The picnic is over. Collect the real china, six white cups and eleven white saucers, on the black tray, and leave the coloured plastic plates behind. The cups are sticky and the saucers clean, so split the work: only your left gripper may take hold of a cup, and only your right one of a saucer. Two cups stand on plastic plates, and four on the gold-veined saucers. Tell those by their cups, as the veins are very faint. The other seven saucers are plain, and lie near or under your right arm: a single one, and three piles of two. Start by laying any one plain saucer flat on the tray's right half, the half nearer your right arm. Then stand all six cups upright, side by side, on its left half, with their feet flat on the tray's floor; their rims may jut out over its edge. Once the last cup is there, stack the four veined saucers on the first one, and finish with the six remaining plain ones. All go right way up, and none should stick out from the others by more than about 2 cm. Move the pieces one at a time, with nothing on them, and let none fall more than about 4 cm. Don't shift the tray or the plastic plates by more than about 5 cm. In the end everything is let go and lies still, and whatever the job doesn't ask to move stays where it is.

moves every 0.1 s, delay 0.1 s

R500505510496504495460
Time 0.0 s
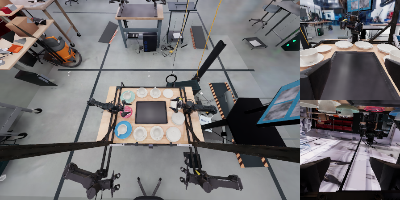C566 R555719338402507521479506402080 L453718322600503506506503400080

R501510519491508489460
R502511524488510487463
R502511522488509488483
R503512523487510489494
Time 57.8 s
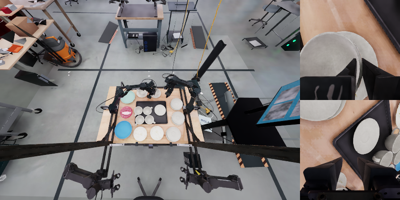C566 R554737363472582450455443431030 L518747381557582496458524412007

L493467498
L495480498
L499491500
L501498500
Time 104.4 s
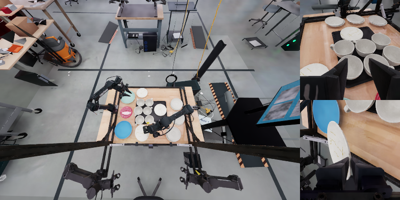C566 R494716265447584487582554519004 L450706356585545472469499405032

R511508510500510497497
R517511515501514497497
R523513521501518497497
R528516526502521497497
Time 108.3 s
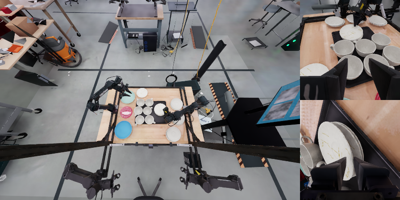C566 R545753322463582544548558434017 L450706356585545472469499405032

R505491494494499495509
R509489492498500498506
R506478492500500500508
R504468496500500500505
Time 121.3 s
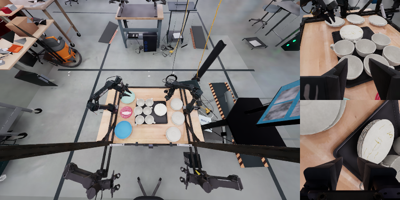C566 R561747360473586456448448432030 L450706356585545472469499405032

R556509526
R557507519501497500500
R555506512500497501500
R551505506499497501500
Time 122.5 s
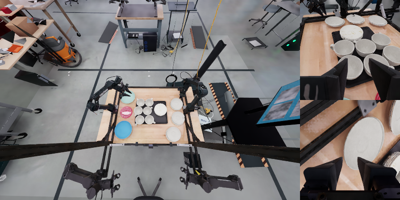C566 R600751368473584453455445429030 L450706356585545472469499405032

hold
R500508500
R500516500
R499518500
R499515500
R500511498
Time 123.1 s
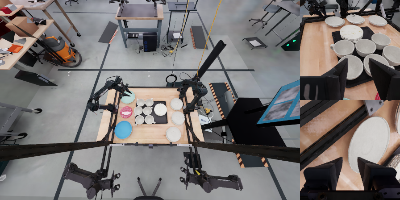C566 R600757368473584453455446429030 L450706356585545472469499405032

R499508499
R497505496
R496504493
R496503494499500501491
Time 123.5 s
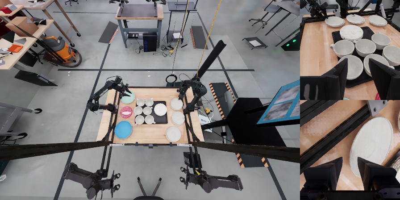C566 R599759366473584453455446429030 L450706356585545472469499405032

R497503496499500501491
R499503499500500500483
R501503502500500500487
R501502502500500500484
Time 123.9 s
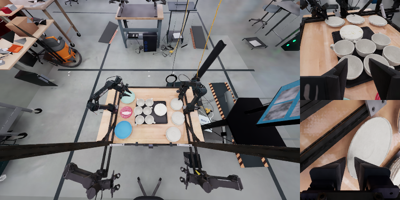C566 R599760365472583452455445430009 L450706356585545472469499405032

R501501502500500500491
R500494501501499500492
R500487501501500500492
R500471501501500500492
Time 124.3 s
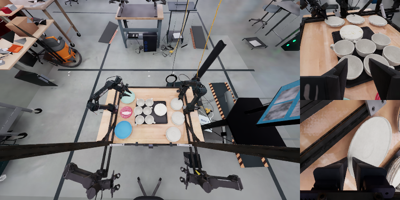C566 R599758366472584453455445430008 L450706356585545472469499405032

R500458500
R500452501500500500495
R500452500
R500471500
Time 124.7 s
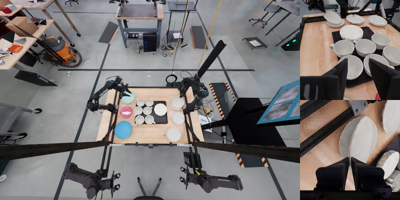C566 R599740366473584453455445429003 L450706356585545472469499405032

R500491500
hold
hold
hold
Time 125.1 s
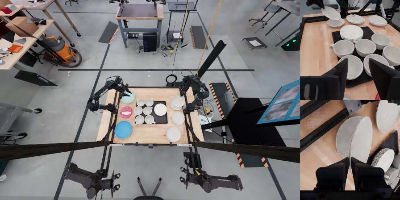C566 R599738366473584453455446429003 L450706356585545472469499405032

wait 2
R494500500498500501498
R475501502496500505498
R452503503492500509498
R433504499488500512498
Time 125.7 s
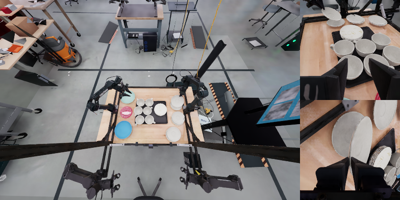C566 R589739367468579448459439433003 L450706356585545472469499405032

R423504491484500512498
R423504483481499510498
R430504479482499508498
R444504478484499506498
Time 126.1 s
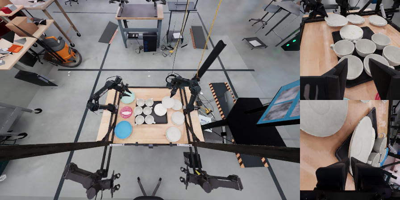C566 R559741360459559431469419450003 L450706356585545472469499405032

R465502484490500503498
R486501494496500501498
R497500500
hold
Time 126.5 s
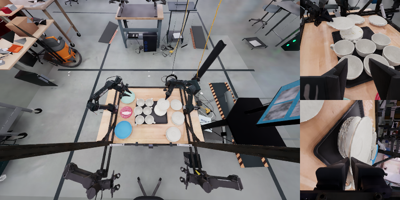C566 R550742356457552426471414457003 L450706356585545472469499405032

hold
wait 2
R495505492
R490510484
R488512478501500499498
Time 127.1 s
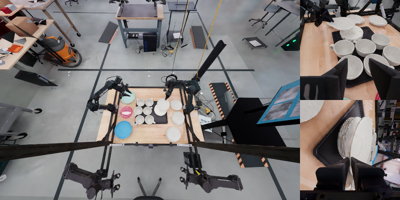C566 R549743353458552426471415457003 L450706356585545472469499405032

R489511479
R488511480
R488512480501501499498
R492512487
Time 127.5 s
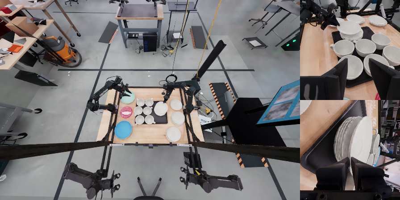C566 R544748345458554427470416455003 L450706356585545472469499405032

R496512493
R499509499
R500506499
R500502499506500496514
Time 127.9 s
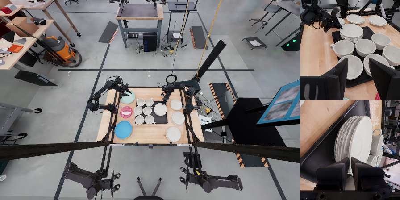C566 R543752343458555428469416455003 L450706356585545472469499405032

R499499498513500492507
R499497497516500490510
R500498499518500489500
R501496501517500490508
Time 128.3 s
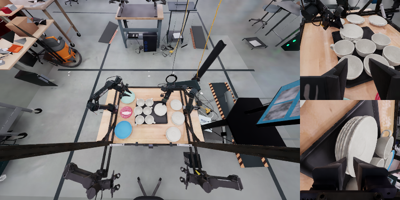C566 R543751343466573440461431439015 L450706356585545472469499405032

R502495504517500490505
R504492507510501494509
R506488509504501498507
R505478509500500500508
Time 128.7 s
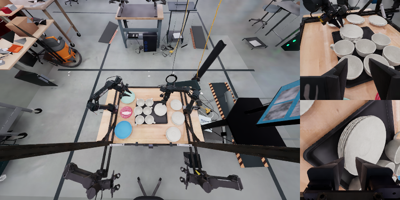C566 R544748346472583452455445430025 L450706356585545472469499405032

R504471507500499500505
R502481503
R501495502
R500501501
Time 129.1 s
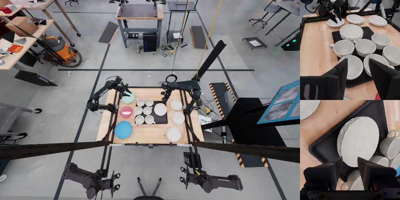C566 R545741347473583452455445430030 L450706356585545472469499405032

hold
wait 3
R503501502
R507504507502499499500
R513508514503497499500
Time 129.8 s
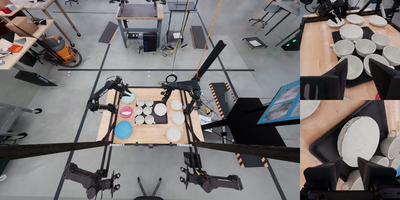C566 R546741348473584452455445429030 L450706356585545472469499405032

R521511519503495499500
R528514523503494499500
R534515525503492498500
R539516525503491498500
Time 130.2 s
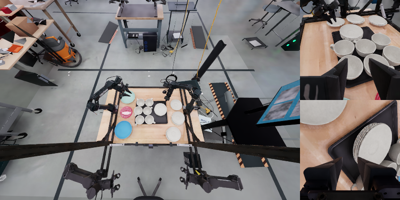C566 R556746358478586454461449423030 L450706356585545472469499405032

R542515522502490498500
R544514518500490498500
R544513515499489499500
R543511511498489500500
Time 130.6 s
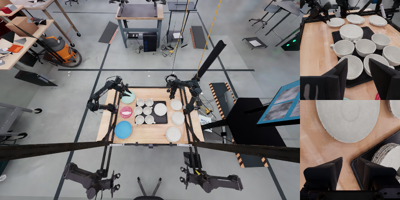C566 R574752365487587452471451418030 L450706356585545472469499405032

R540509507497490501500
R535507504496491501500
R529505501496493501500
R522503499497494501500
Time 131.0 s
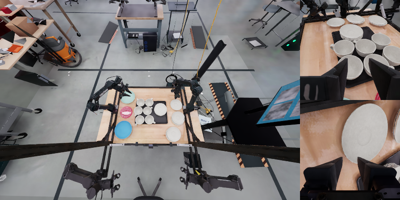C566 R588755368492584447483446417030 L450706356585545472469499405032

R513502499498496501500
R504501500
hold
hold
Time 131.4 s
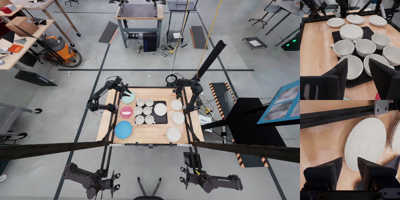C566 R592755367493583445487445418030 L450706356585545472469499405032

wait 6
R500507500
R500513499
R501516499
R500514499
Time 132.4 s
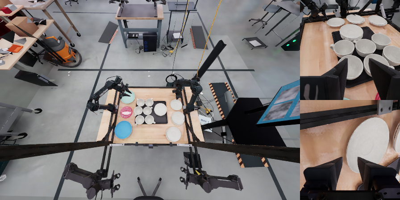C566 R592759367493583445486445418030 L450706356585545472469499405032

R499511493
R498508489
R498506489500500500490
R499505492500501500490
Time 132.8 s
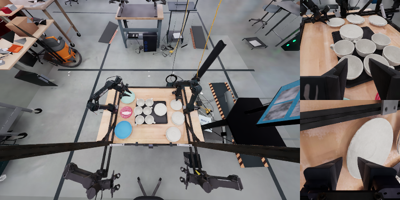C566 R591763364493583445486444418026 L450706356585545472469499405032

R500505498500500500483
R500504502500500500488
R500502504501500500485
R501502503500500500489
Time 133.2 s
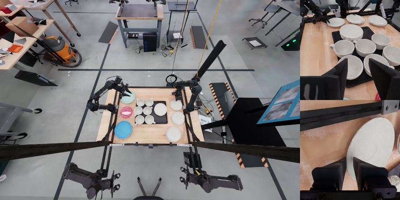C566 R591764363493583445485444418012 L450706356585545472469499405032

R501494502500500500489
R500487501501500500490
R500471501
R500459500500500500491
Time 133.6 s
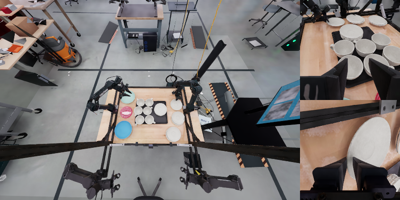C566 R591759364492583445486445418008 L450706356585545472469499405032

R500453500500500500493
R500453501
R500472501
R500491500
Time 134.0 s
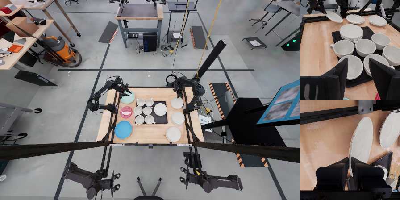C566 R591742364493583445486444418003 L450706356585545472469499405032

hold
hold
hold
hold
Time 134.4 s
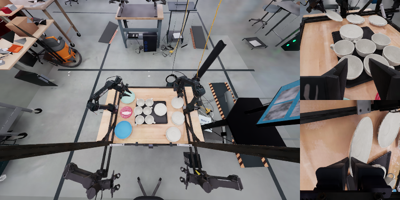C566 R591742365493584446486445417003 L450706356585545472469499405032

R486494498498504502498
R472487496496507504498
R467484496496508505498
R468487494495508505498
R466488493494509505498
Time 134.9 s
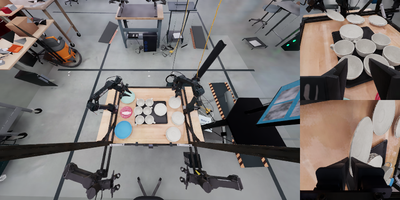C566 R579737363483580442481440422003 L450706356585545472469499405032

R466489493494508505498
R467488490493508504498
R467488488491508504498
R469488488491507504498
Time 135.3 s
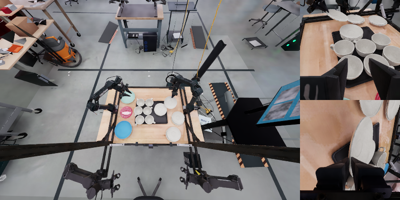C566 R566733359471572437476431432003 L450706356585545472469499405032

R470488487490507503498
R471489486490506503498
R474490488491506502498
R484494492494503501498
